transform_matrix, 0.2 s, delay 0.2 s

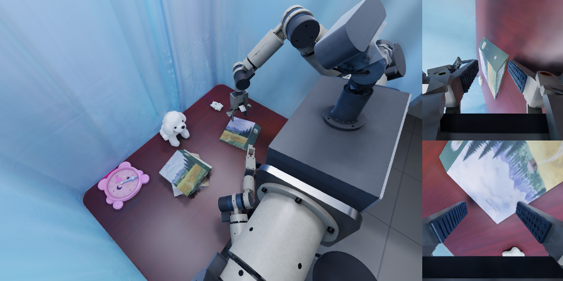R 381 -270 44, -12 -6 -99, 46 88 -10, 76. L 217 -121 43, 42 -81 -40, -18 36 -92, 50. Camera 76 353 821, 35 -43 -83, -77 -64 0
right matrix: -0.880 0.460 -0.118 0.381 0.469 0.882 -0.056 -0.270 0.078 -0.104 -0.991 0.044; gripper: 0.076
left matrix: -0.887 -0.184 0.424 0.217 -0.462 0.358 -0.811 -0.121 -0.002 -0.915 -0.403 0.043; gripper: 0.050

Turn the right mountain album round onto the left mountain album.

right matrix: -0.994 0.095 -0.049 0.400 0.096 0.995 -0.023 -0.247 0.047 -0.027 -0.999 0.044; gripper: 0.075
left matrix: -0.887 -0.184 0.424 0.217 -0.462 0.359 -0.811 -0.121 -0.003 -0.915 -0.404 0.043; gripper: 0.051
